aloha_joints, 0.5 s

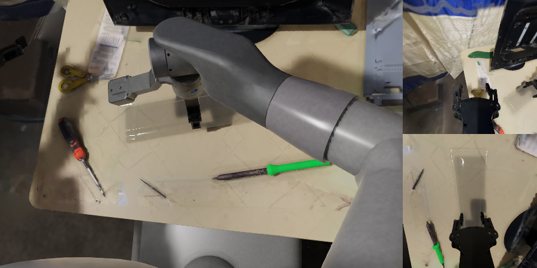R joints 53 21 -82 -81 -7 47 64, 374 -13 34, -4 14 -99, 98 18 -1, 51. L joints 4 14 -22 -115 12 56 -52, 459 312 206, 77 -25 -59, -27 -96 5, 70. Camera 147 -195 844, 21 20 -96, 4 -98 -19
[0.072, 0.244, -0.380, -2.011, 0.208, 0.969, -0.903, 1.00, 0.933, 0.363, -1.434, -1.417, -0.125, 0.816, 1.126, 0.73]

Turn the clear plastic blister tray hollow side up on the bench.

[0.081, 0.245, -0.384, -2.012, 0.200, 0.952, -0.915, 1.00, 0.940, 0.382, -1.426, -1.438, -0.105, 0.804, 1.120, 0.67]
